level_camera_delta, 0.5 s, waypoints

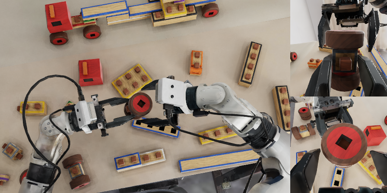R 0 750 230, -86 51 4, 1 -6 100, 69. L -34 761 224, 97 -7 23, 24 16 -96, 31. Camera 929, 0 95 32, 100 0 0

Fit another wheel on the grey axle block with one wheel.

R538476498500500500501 L500498500500500500469
